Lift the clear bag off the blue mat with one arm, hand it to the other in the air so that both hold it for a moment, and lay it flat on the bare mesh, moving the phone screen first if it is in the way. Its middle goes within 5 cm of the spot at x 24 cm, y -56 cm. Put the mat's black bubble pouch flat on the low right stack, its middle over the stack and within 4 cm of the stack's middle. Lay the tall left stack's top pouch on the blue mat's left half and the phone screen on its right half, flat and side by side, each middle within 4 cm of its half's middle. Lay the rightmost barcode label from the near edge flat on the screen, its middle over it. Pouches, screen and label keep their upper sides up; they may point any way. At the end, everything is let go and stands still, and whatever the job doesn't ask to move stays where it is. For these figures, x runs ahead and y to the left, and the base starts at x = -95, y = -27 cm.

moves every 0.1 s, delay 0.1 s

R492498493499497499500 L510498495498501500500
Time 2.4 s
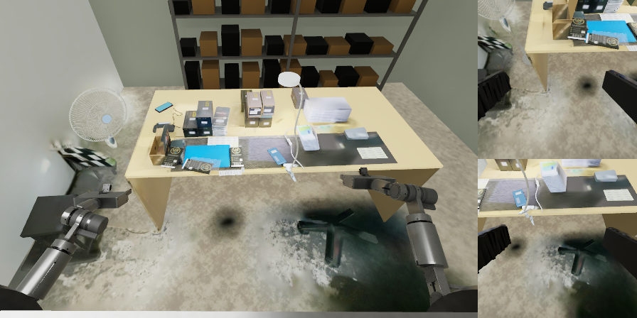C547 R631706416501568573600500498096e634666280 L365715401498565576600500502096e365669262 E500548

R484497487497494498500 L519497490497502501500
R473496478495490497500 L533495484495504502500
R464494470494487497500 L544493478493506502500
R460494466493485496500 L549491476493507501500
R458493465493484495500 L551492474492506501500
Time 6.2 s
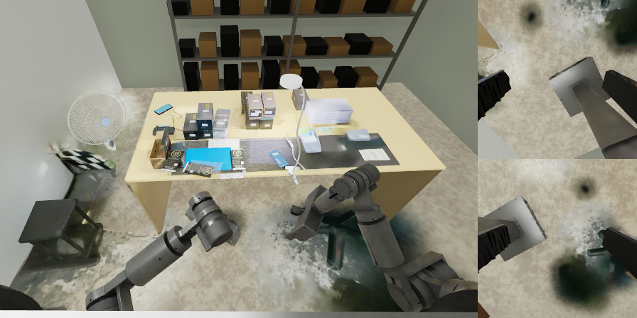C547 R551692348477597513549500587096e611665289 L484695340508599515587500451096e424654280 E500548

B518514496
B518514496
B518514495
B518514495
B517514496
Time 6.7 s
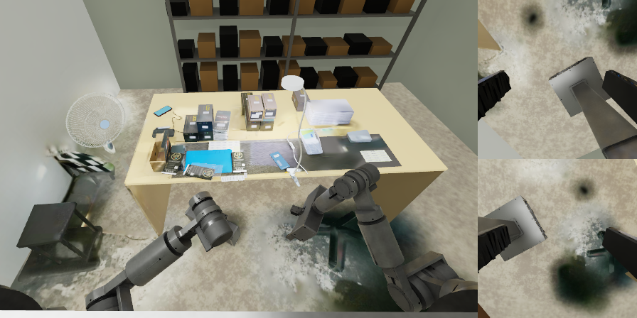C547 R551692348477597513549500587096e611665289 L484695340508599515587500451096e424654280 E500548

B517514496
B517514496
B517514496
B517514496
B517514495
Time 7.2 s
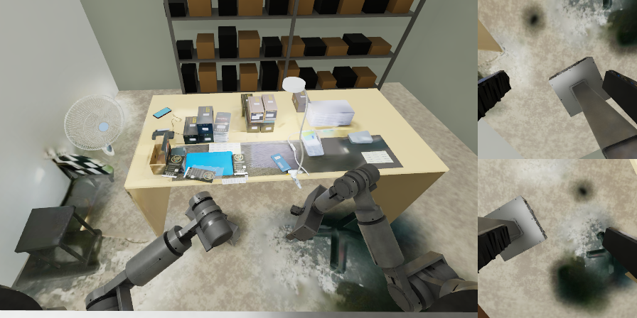C547 R551692348477597513549500587096e611665289 L484695340508599515587500451096e424654280 E500548

B517514495
B518514495
B518514496
B518514496
B517514496
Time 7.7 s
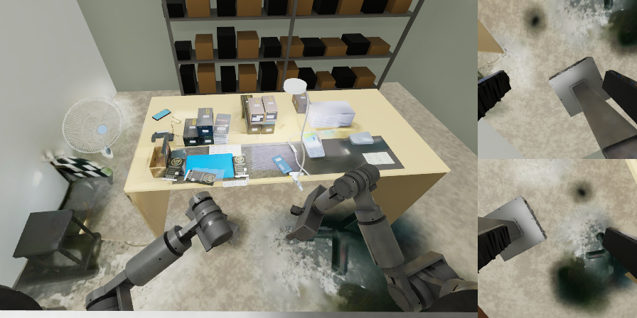C547 R551692348477597513549500587096e611665289 L484695340508599515587500451096e424654280 E500548

B517514496
B517514496
B517514496
B517514495
B517514495
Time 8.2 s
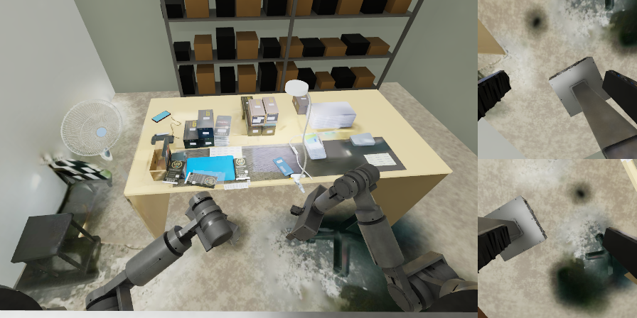C547 R551692348477597513549500587096e611665289 L484695340508599515587500451096e424654280 E500548

B517514496
B518514496
B518514496
B518514496
B517514496
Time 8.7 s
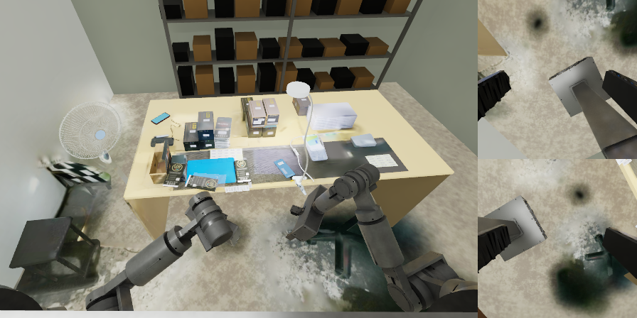C547 R551692348477597513549500587096e611665289 L484695340508599515587500451096e424654280 E500548

B517514496
B517514495
B517514495
B517515495
B517515496
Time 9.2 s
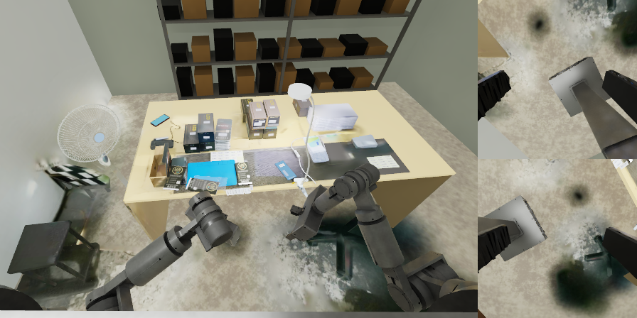C547 R551692348477597513549500587096e611665289 L484695340508599515587500451096e424654280 E500548

B517515496
B518514496
B518514496
B518514496
B517514496
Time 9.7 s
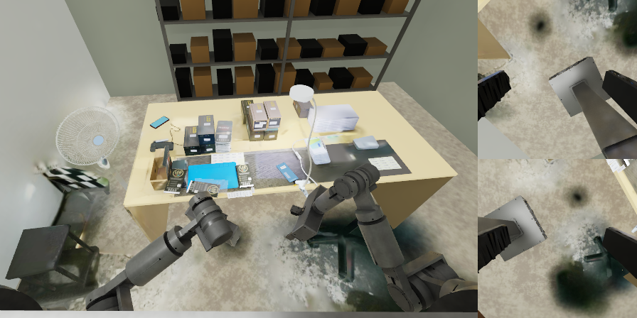C547 R551692348477597513549500587096e611665289 L484695340508599515587500451096e424654280 E500548

B517514496
B517514495
B517514495
B517514495
B517514495
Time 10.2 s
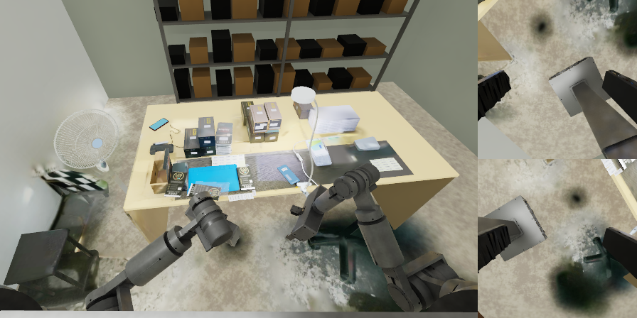C547 R551692348477597513549500587096e611665289 L484695340508599515587500451096e424654280 E500548

B517514496
B517514496
B517514496
B517514496
B518514496
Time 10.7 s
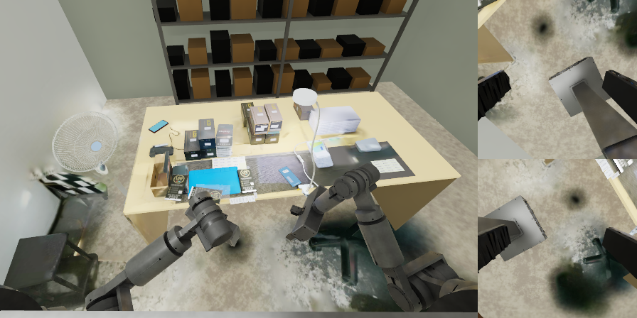C547 R551692348477597513549500587096e611665289 L484695340508599515587500451096e424654280 E500548

B518514496
B518514496
B517514496
B517514495
B517514495
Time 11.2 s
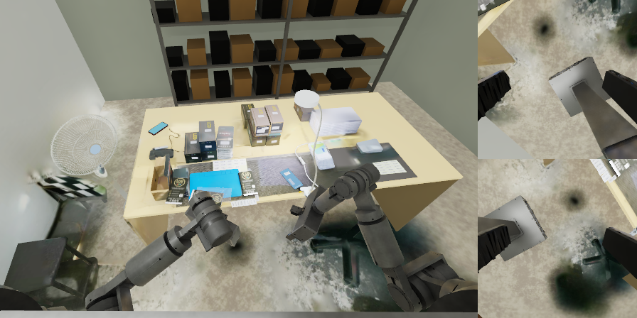C547 R551692348477597513549500587096e611665289 L484695340508599515587500451096e424654280 E500548

B517514496
B517514496
B517515496
B517515496
B517515495
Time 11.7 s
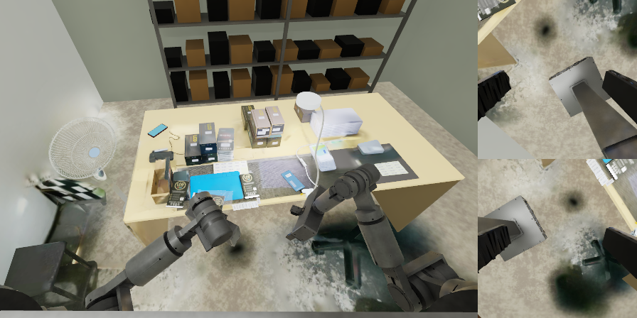C547 R551692348477597513549500587096e611665289 L484695340508599515587500451096e424654280 E500548

B517514496
B517514496
B517514496
B517514495
B517514495
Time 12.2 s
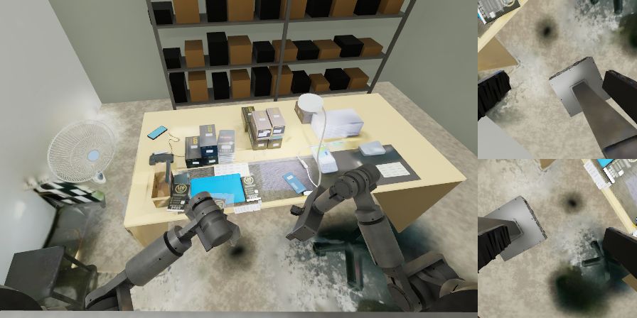C547 R551692348477597513549500587096e611665289 L484695340508599515587500451096e424654280 E500548

B518514496
B518514496
B518514496
B517514496
B517514496
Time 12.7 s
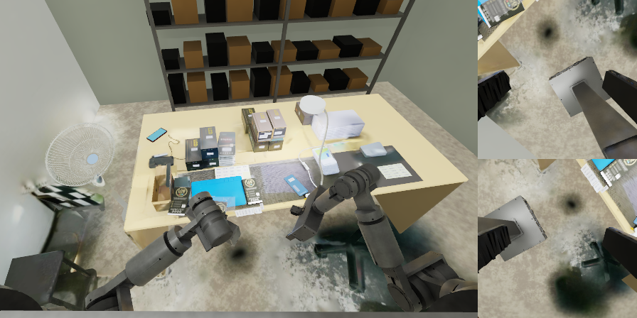C547 R551692348477597513549500587096e611665289 L484695340508599515587500451096e424654280 E500548

B517514495
B517514495
B517514496
B517514496
B517514496
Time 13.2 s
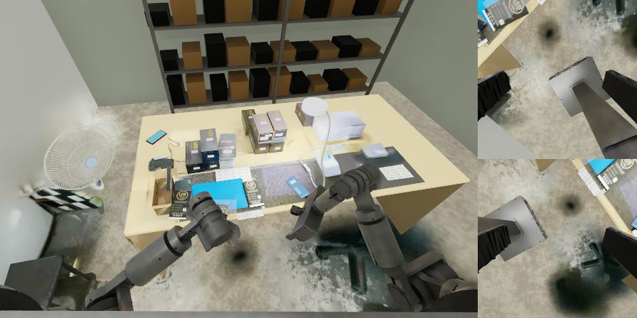C547 R551692348477597513549500587096e611665289 L484695340508599515587500451096e424654280 E500548

B518513497
B519511497
B519510498
B520509499
B520509499
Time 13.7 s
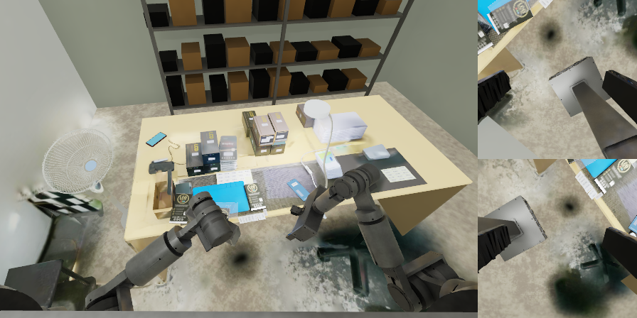C547 R551692348477597513549500587096e611665289 L484695340508599515587500451096e424654280 E500548

B520508499
B520508499
B520508499
B520508500
B520508500
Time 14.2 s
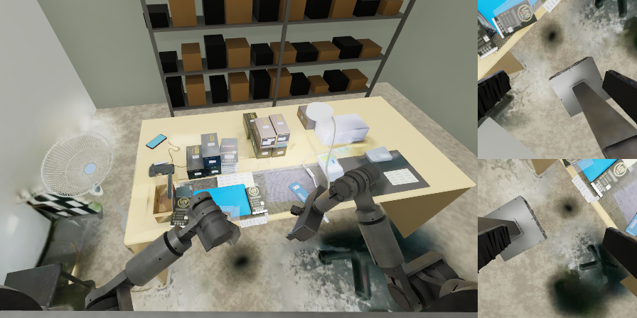C547 R551692348477597513549500587096e611665289 L484695340508599515587500451096e424654280 E500548

B520508499
B520508500
B520508500
B520508500
B520508500
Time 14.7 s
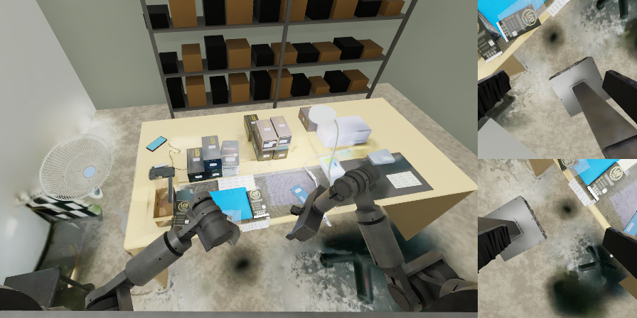C547 R551692348477597513549500587096e611665289 L484695340508599515587500451096e424654280 E500548

B520508500
B520508499
B520508500
B520508500
B520508500
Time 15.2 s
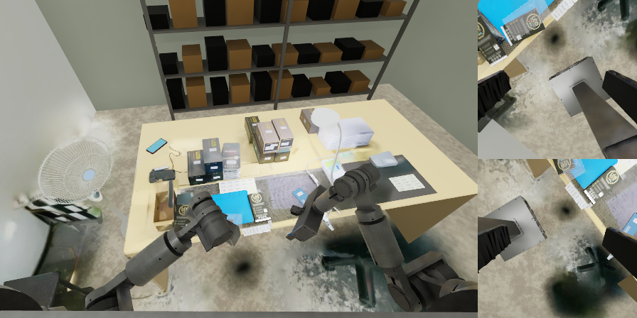C547 R551692348477597513549500587096e611665289 L484695340508599515587500451096e424654280 E500548

B520508500
B521508500
B521508500
B521508500
B520508500
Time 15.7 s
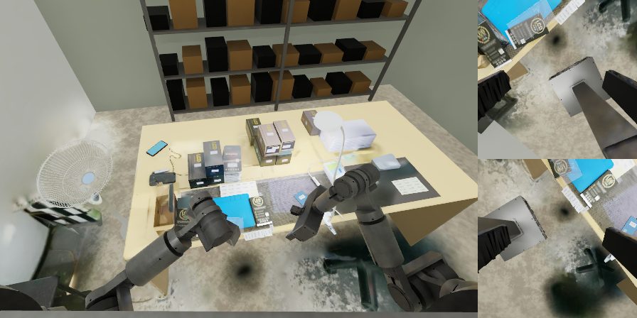C547 R551692348477597513549500587096e611665289 L484695340508599515587500451096e424654280 E500548

B520508500
B520509500
B520508500
B520508500
B520508500
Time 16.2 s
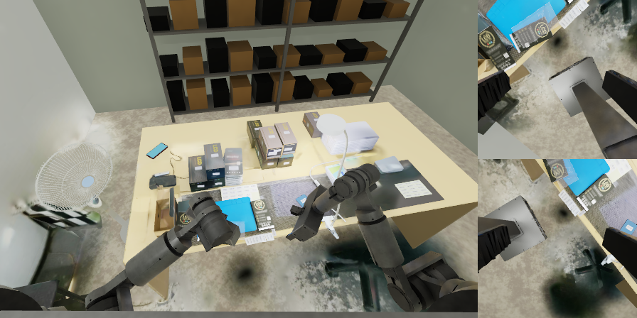C547 R551692348477597513549500587096e611665289 L484695340508599515587500451096e424654280 E500548

B520508500
B520508499
B520508500
B520508500
B520508500
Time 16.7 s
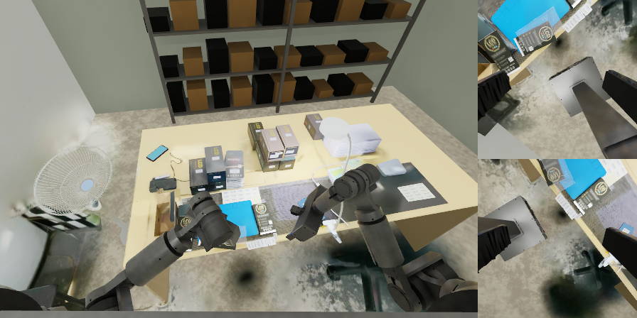C547 R551692348477597513549500587096e611665289 L484695340508599515587500451096e424654280 E500548

B520508500
B520508500
B520508500
B520508500
B520508500
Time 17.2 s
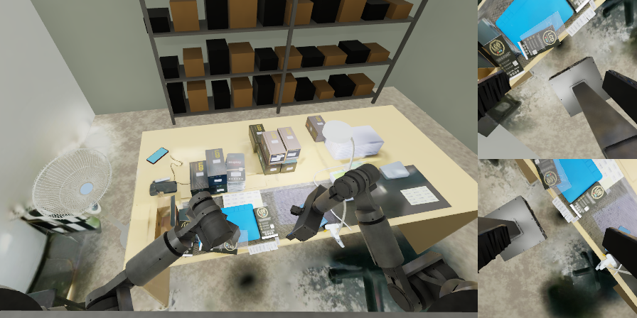C547 R551692348477597513549500587096e611665289 L484695340508599515587500451096e424654280 E500548

B520509499
B520509500
B520509500
B521508500
B521508500
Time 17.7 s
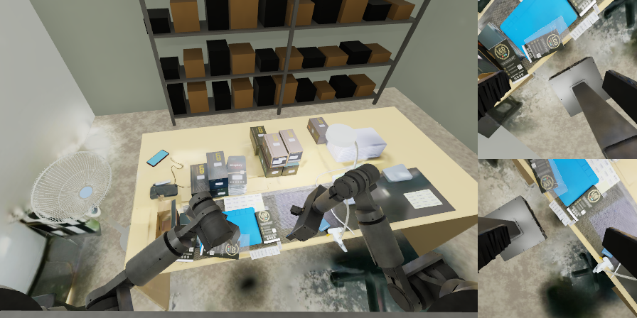C547 R551692348477597513549500587096e611665289 L484695340508599515587500451096e424654280 E500548

B521508500
B520508500
B520508500
B520508500
B520508500
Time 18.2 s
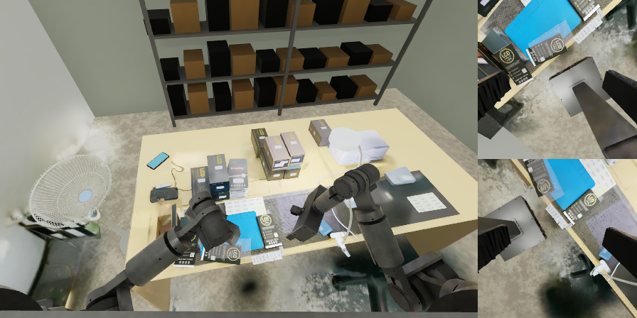C547 R551692348477597513549500587096e611665289 L484695340508599515587500451096e424654280 E500548

B520508500
B520508500
B520508500
B520508500
B520508500
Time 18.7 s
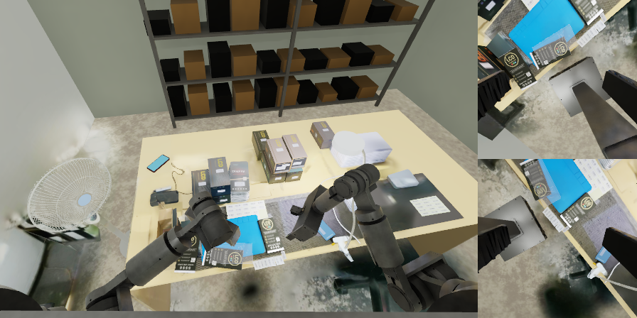C547 R551692348477597513549500587096e611665289 L484695340508599515587500451096e424654280 E500548

B520508500
B520508500
B520508500
B520508500
B520508500
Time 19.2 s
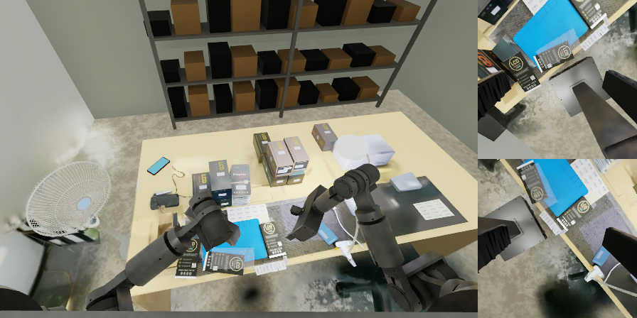C547 R551692348477597513549500587096e611665289 L484695340508599515587500451096e424654280 E500548

B520508500
B520508500
B520508500
B520508500
B520508499
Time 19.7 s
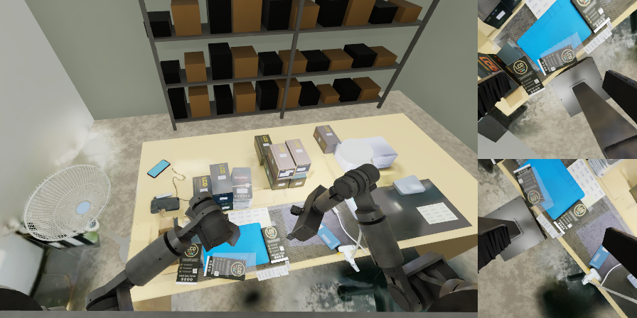C547 R551692348477597513549500587096e611665289 L484695340508599515587500451096e424654280 E500548

B521508500
B521508500
B521508500
B520508500
B515507500
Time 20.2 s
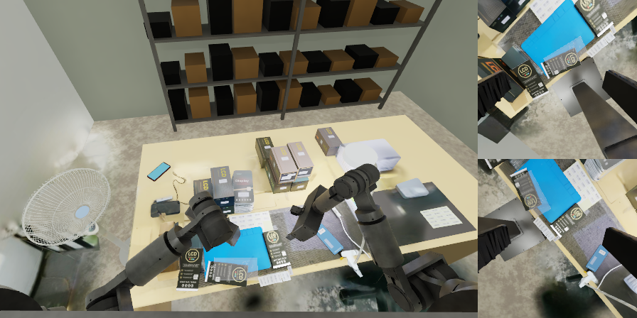C547 R551692348477597513549500587096e611665289 L484695340508599515587500451096e424654280 E500548

B510505500
B506504500
hold
hold
hold
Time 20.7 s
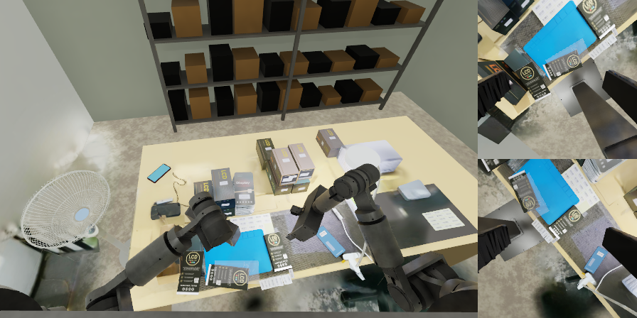C547 R551692348477597513549500587096e611665289 L484695340508599515587500451096e424654280 E500548

hold
R500507500e499507501 L500507500e499508499
R500514500e499514501 L500514500e499515499
R500517500e500517501 L500517500e499518499
R500517500e500517501 L500517500e499518499
R500518500e499517500 L500517500e499518499
R500518500e499517500 L500518500e499518499
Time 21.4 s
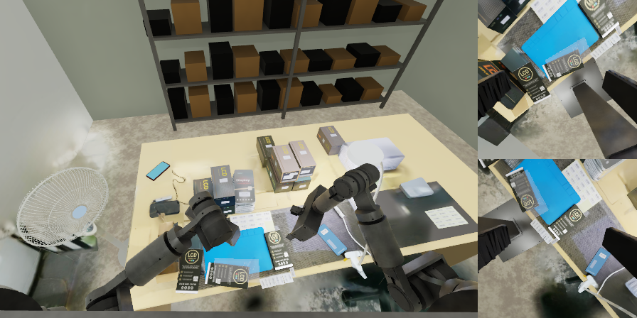C547 R551692348477597513549500587096e611665289 L484695340508599515587500451096e424654280 E500548

R500517500e500517501 L500518500e499518499
R500517500e500517501 L500518500e499518499
R500518500e500517501 L500517500e499518499
R500518500e499517500 L500517500e499518499
R500517500e499517500 L500518500e499518499
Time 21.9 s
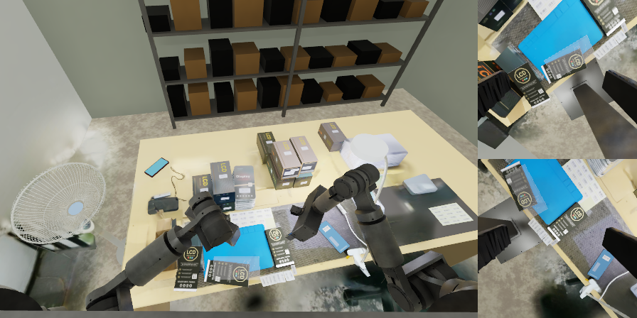C547 R550692348477597513549500587096e611665289 L484695340508599515587500451096e424654280 E500548

R500517500e500517501 L500518500e499518499
R500518500e500517501 L500518500e499518499
R500518500e500517501 L500518500e499518499
R501517500e499517501 L500517500e499518499
R501517501e499517500 L500517500e499518500
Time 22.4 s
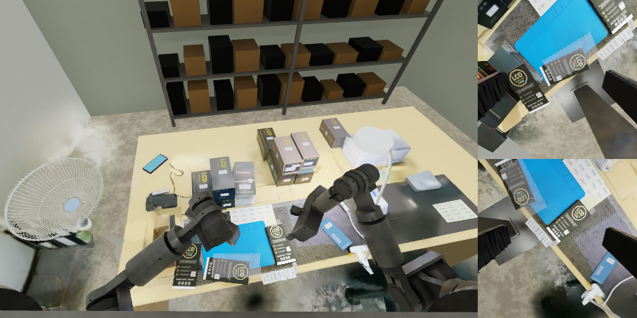C547 R550692348477597513549500587096e611665289 L484695340508599515587500451096e424654280 E500548

R500518500e499517501 L500518500e499518499
R500518500e500517501 L500518500e499518499
R500518500e499517501 L500517500e499518499
R500517500e499517501 L500517500e499518499
R500517500e499517501 L500518500e499518499
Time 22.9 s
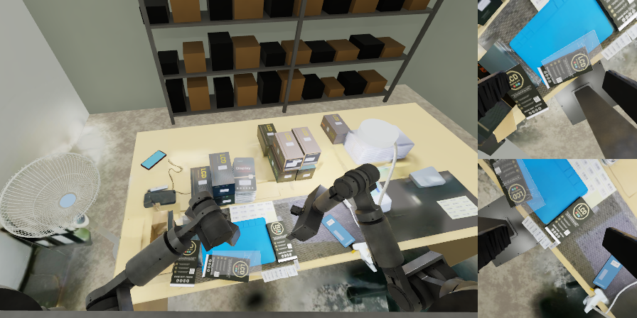C547 R551692348477597513549500587096e611665289 L484695340508599515587500451096e424654280 E500548

R500517500e499517501 L500518500e499518499
R500518500e500517501 L500517500e499518500
R500518500e500517501 L500517500e499518500
R500517500e499517500 L500517500e499518499
R500517500e499516500 L500518500e499518499
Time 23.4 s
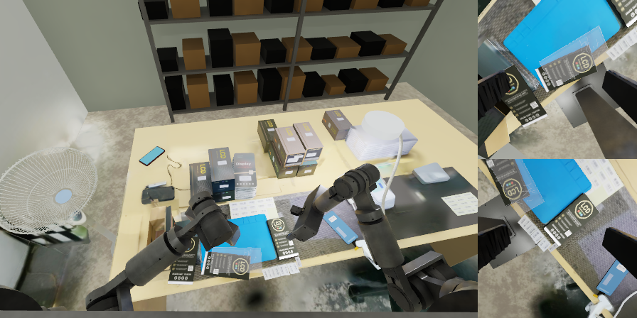C547 R551691348477597513549500587096e611665289 L484695340508599515587500451096e424654280 E500548

R500518500e500517501 L500518500e499518499
R500518500e500517501 L499517500e499518499
R500518500e499517501 L500517500e499518500
R500517500e499517501 L500518500e499518500
R500517500e499517501 L500518500e499518499
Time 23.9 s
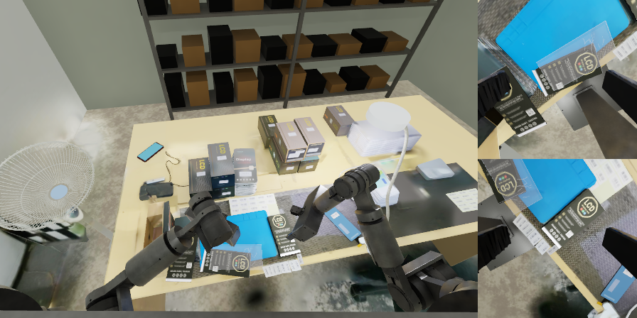C547 R551692348477597513549500587096e611665289 L484695340508599515587500451096e424654280 E500548

R500518500e500517500 L500517500e499517499
R500518500e500517500 L500517500e499517499
R500517500e499517501 L500518500e499518499
R500518500e499517501 L500518500e499518499
R500518500e500517501 L500517500e499518500
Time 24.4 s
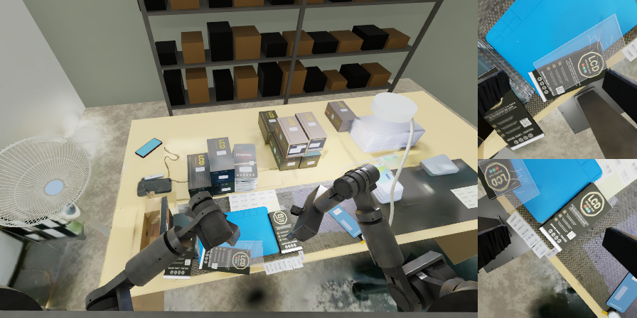C547 R551692348477597513549500587096e611665289 L484695340508599515587500451096e424654280 E500548

R500517500e499517501 L500517500e499518500
R500511500e499511501 L500512500e499512499
R500506500e500505501 L500506500e499506499
R500503500e499503501 L500503500e500503500
R500503500e499504501 L500502500e500504500
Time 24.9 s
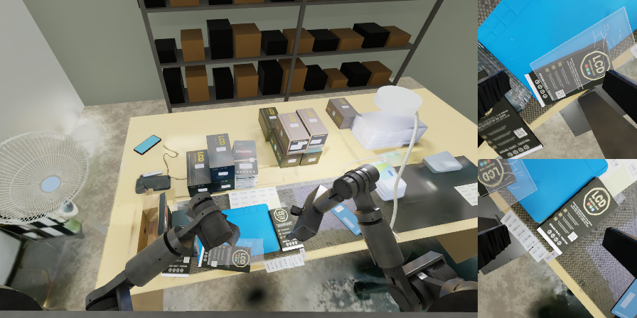C547 R550692348477597513549500587096e611665289 L484696340508599515587500451096e424655280 E500548

R500503500e499504502 L500502500e500505500
R501503500e498505502 L500503500e500506500
R500503501e499504501 L500504500e500505499
R500503500e499503501 L500503500e500504499
R500503500e499504501 L500503500e500505500
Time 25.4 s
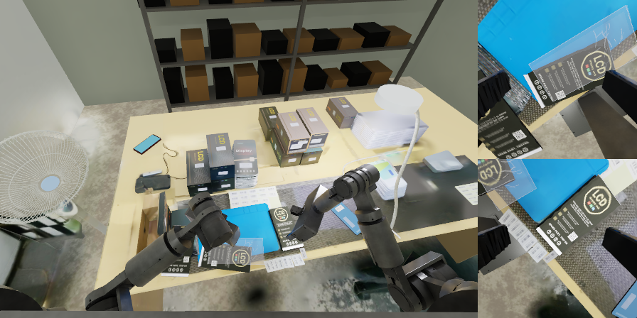C547 R551692348477597513549500587096e611665289 L484696340508599515587500451096e424655280 E500548

R500503499e499505502 L500503500e500505500
R500503500e499506503 L500503500e501506500
R500503500e498506503 L499503500e501507500
R500504500e499504501 L500503500e499505500
R500503500e499503501 L500502500e499503500
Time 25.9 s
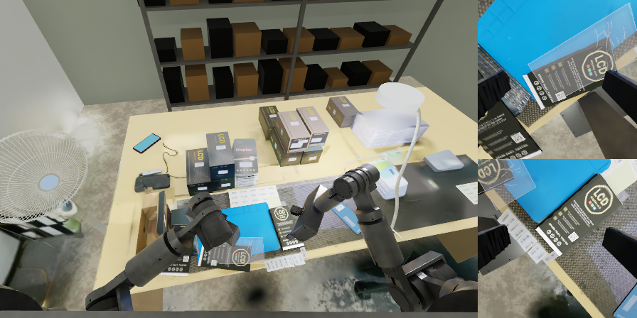C547 R551692348477597513549500587096e611665289 L484696340508599515587500451096e424654280 E500548

R500503500e499503502 L500503500e500504500
R500503500e499504502 L500503500e500505500
R500503500e498505502 L500503500e501506500
R500503500e498506503 L500503500e501506500
R500502500e499503501 L500502501e500504500
